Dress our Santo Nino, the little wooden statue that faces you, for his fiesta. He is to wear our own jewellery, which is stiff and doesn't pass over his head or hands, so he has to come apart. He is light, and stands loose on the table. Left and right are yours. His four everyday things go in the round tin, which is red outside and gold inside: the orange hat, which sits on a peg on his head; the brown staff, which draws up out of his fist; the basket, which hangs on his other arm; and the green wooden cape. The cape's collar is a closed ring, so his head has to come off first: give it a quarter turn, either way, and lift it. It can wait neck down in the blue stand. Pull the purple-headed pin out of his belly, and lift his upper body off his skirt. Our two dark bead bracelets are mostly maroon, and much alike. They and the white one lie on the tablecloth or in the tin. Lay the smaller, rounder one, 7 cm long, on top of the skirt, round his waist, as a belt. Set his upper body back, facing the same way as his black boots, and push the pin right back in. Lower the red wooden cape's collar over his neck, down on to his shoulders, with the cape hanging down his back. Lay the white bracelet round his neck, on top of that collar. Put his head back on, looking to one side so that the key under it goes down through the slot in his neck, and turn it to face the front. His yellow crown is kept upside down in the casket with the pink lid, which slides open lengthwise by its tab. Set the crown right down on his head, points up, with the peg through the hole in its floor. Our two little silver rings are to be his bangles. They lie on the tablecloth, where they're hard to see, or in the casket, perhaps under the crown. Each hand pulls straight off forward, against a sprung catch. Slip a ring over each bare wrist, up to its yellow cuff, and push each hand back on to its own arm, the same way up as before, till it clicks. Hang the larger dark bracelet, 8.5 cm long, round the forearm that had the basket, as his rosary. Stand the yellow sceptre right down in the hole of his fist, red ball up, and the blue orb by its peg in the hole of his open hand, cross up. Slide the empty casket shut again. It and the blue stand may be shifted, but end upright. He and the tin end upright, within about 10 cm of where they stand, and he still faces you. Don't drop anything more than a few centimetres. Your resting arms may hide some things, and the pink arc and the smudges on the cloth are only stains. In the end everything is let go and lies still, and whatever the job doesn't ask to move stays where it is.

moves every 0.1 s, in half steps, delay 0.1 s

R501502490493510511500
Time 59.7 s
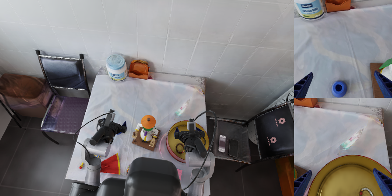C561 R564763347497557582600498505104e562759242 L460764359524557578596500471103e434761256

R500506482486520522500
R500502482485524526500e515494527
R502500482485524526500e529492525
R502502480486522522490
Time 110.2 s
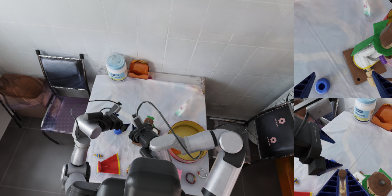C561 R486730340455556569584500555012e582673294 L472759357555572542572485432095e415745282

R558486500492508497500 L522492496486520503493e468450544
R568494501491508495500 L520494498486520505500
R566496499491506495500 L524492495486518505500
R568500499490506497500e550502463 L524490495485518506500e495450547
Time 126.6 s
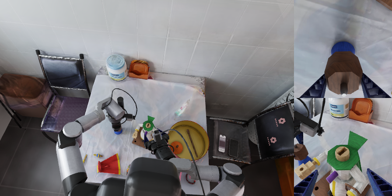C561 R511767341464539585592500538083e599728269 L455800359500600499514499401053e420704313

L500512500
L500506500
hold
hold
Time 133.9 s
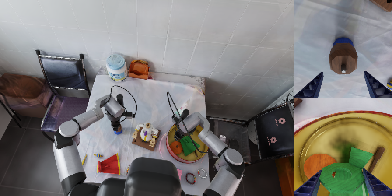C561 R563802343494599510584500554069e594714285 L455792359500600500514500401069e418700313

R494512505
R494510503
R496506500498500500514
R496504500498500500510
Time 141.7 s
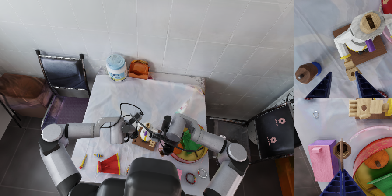C561 R537772313486598486534518592004e594701288 L487770343526589537576505435036e408694308

R556474536499504506500 L534504476505482491495
R533484523e515472490 L520504484504490496500
R527504529502502502500e508480495 L519504486504490496500
R537518544506498501500 L525504485505482493500
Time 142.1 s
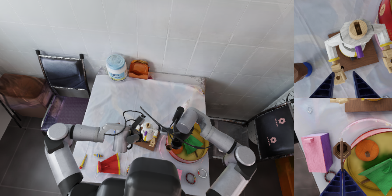C561 R545769320482597486533520592004e598697285 L492770340525586544583504444032e412698310

R548522553508502501500 L532506477505482493500e535540512
R537534550510500499500 L532506479505480493500e541542512
R529546549510498497500 L534504478505480491500
R521550544510498497500 L532504481507482493500
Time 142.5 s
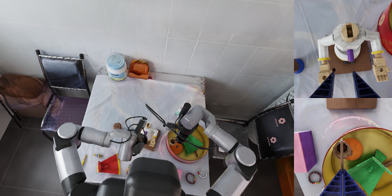C561 R553776331483598493532513594004e599699285 L498771336523583551591501458032e419704312

R513530525506500497500 L519506486504490498500
R512532523506498497500 L505504493
R514546537510496497500
R518552538510498497500
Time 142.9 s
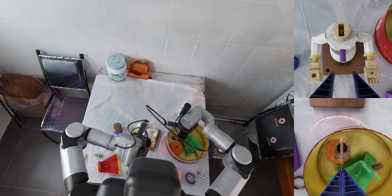C561 R556784338485599499531506595004e597702286 L501771335521582554593501462032e424707313

R513548531508498497500
R510544523
R506538515504498500500
R507528513
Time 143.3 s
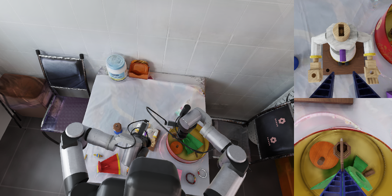C561 R558793344486599504530501595004e595706287 L501771335521582554593501462032e424707313

R505524506 Le500488502
R500522502 Le500486502
R500520500
R500516500
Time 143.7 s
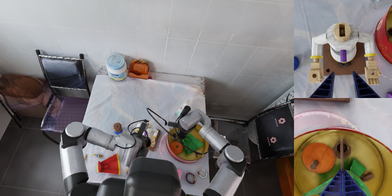C561 R558797344486599504530501596004e594709287 L501771335521581554593501462032e424706313

R500514500
R500512500
R502512500
R502514500
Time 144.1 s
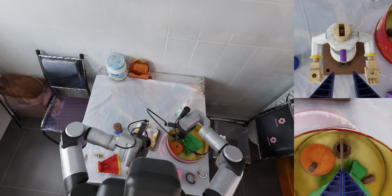C561 R558799345486599504530500595004e593710287 L501771335521582554593501462032e424705313

R500510498
R500504498500500498514
R500500500500500498513
R498500500500498500508e500510496
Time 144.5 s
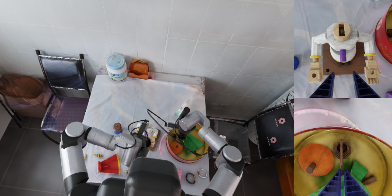C561 R559801344487599504530500595015e593711287 L501771335521582554593501462032e424705313

Re500510496
hold
hold
hold
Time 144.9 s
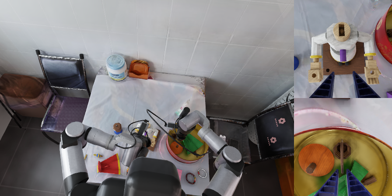C561 R559801345486599504529500596015e593711287 L501771335521582554593501462032e424706313

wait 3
R500470500 L505518512
R500440498 L508536523
R498434502 L508540523500498500500
R514458476500514502510 L506534521
R529474453500526502510 L508532519
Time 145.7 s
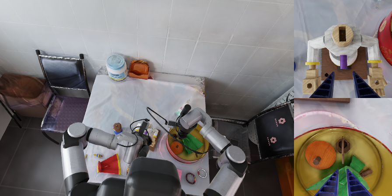C561 R559790343486599505534500594020e597707285 L502778339521582554593500463032e425708313

R527484453500520502505 L506524515
R521492452500518502510 L503518510
R528498441498524502510 L503514510
R528500445498522500506 L503512508
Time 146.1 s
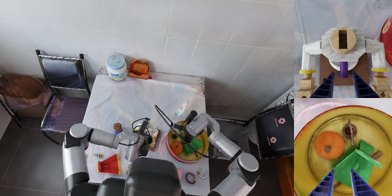C561 R566788332487599507550501587034e606704276 L503782342521582554593500464032e426710313

R522498445500522500511e535496450 L505508506
R522498439502524500510e536492442 L504508504
R524500439502522500506 L502508504e500514496
R520502440504520498512 L500504502502500500494
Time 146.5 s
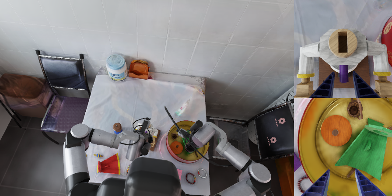C561 R571788320488599509564500576044e613701265 L504784343521582554593500463032e426712313

R517504434504522498511 L502500502502500500494
R515504432502522498505 L502500500500500500488
R513506432502522498511 L502500500500500500488
R511508428504522498511 L502498500500500500488
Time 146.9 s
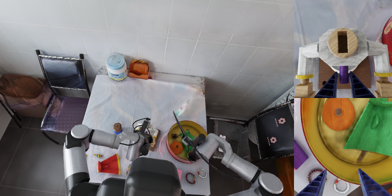C561 R575789307492599514577497564059e618696255 L504784343521582554593500464017e426713312

R510510425502520498506 L500500500500500500490
R505506451500510500500 L500500500500500500492
R503514453500510502509 L500500500500500500495
R504524443500518502509 L500500500500500500495
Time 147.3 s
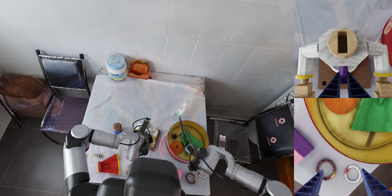C561 R577791297495598518584495554069e620692247 L504784343521582554593500464013e426713312

R503528429496518502505e504494465 L502500500500500500504
R501518454498510502500
R498516466498506502500
R497518468498508502500
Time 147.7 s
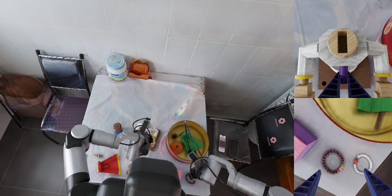C561 R577795287495598517589497546074e621691242 L504784343521582554593500464013e426713312

R496518466498508502500
R497514472498506502500
R497512476
R500508482498502502500
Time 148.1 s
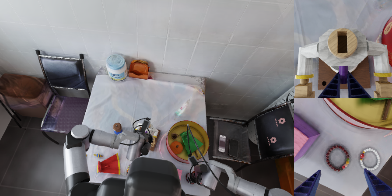C561 R577799282494598517591498542074e621691240 L504784343521582554593500464013e426713312

R498506484498504502500
R501506486
R499508486
R499506486500502502500
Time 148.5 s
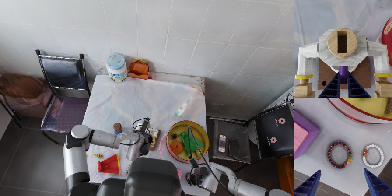C561 R577800279494598516591499540074e621691239 L504784343521582554593500464013e426713312

R497506486
R499504490
R499500494
R498500498
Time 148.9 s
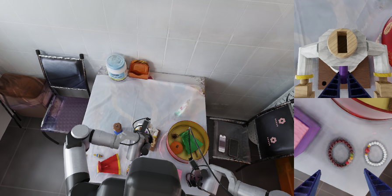C561 R576801278493598517592500540074e621691239 L504784343521582554593500464013e426713312

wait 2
L490500477
L481500456
L478502444
L478502446
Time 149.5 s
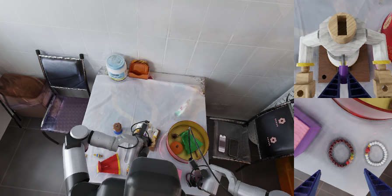C561 R576801278493598517592500540074e621691239 L501784336521582554593500464013e425715311

L475522454498484500500
L470540463494468501500
L472550463492464501500
L471548473494464501500
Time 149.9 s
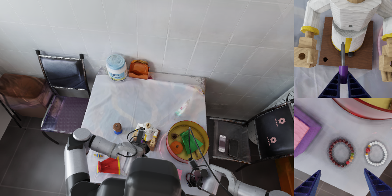C561 R576801278493598517592500540074e621691239 L496790327511583554598499482013e427721309

L473550473494464501500
L471548473494464501500
L473548471492464501500
L471548473492464501500
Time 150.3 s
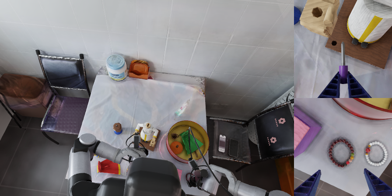C561 R576801278493598517592500540074e621691239 L490800321496586551600499509013e431729305

L476546478494468501500e517516492
L480540484496474500500e516504500
L485532488498482502500
L489524491498488502500
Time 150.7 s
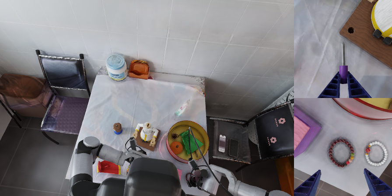C561 R576801278493598517592500540074e621691239 L486809318487588546596500528013e433733303

L493522495
L498520500e507490509
L500518498e509486513
L498512502
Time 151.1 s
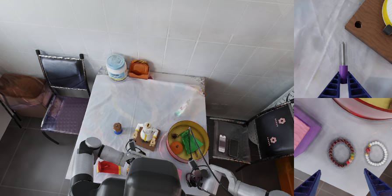C561 R576801278493598517592500540074e621691239 L486813317485588546595500530013e435734303

L498512500
L498512500
L500514500
L500514500e509488509
